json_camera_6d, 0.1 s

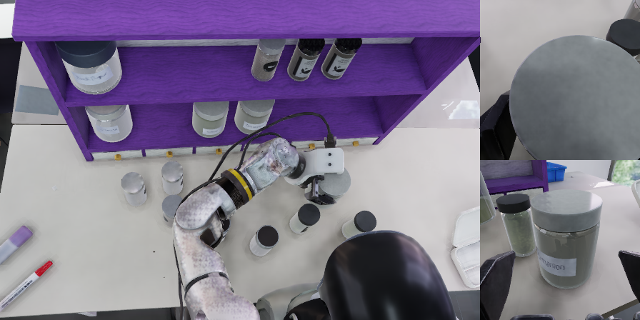R 288 243 803, 25 -79 57, 95 31 1, 81. L 190 51 841, 75 33 58, -8 91 -41, 70. Camera 859, 13 -40 -91
{"right": {"position": [0.288, 0.243, 0.803], "rotation": [0.187, -0.536, -0.823, 0.950, 0.311, 0.014], "gripper": 0.081}, "left": {"position": [0.190, 0.051, 0.841], "rotation": [0.659, -0.260, -0.706, -0.082, 0.908, -0.411], "gripper": 0.070}}

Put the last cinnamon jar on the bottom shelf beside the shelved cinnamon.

{"right": {"position": [0.288, 0.242, 0.803], "rotation": [0.187, -0.535, -0.824, 0.950, 0.311, 0.015], "gripper": 0.081}, "left": {"position": [0.208, 0.071, 0.813], "rotation": [0.674, -0.188, -0.714, -0.197, 0.886, -0.419], "gripper": 0.065}}
